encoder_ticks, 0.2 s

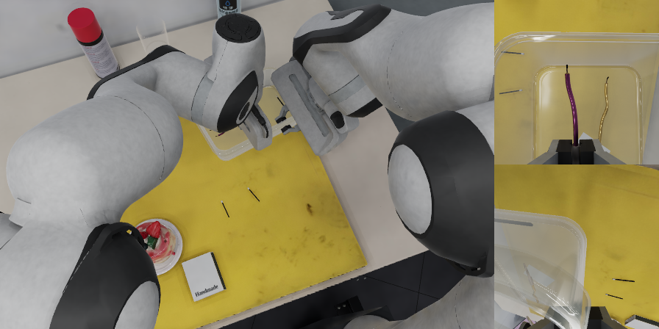R joints -3 14 -7 -135 59 126 64, 483 -239 152, 6 67 -74, -96 -17 -24, 12. L joints -22 34 -17 -101 13 132 -101, 522 -152 156, 0 1 -100, 98 18 0, 5. Camera 118 -21 918, 37 -13 -92, -34 -94 0
2014,2203,1965,511,2716,3483,2777,12,1797,2430,1850,895,2197,3554,900,5

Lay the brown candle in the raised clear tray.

2014,2203,1965,511,2716,3483,2777,0,1794,2441,1852,899,2199,3564,900,0
